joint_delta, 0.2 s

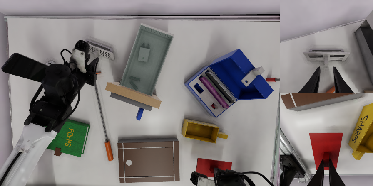R joints 34 90 61 -64 1 -50, 208 -260 93, -4 -4 -100, 99 -10 -4, 12. L joints -18 142 111 -11 1 1, 616 196 57, 70 -25 -67, -34 -94 -1, 31. Camera 537 8 599, -8 2 -100, 0 -100 -2

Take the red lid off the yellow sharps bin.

R525419355594498511488 L500500500500500500499
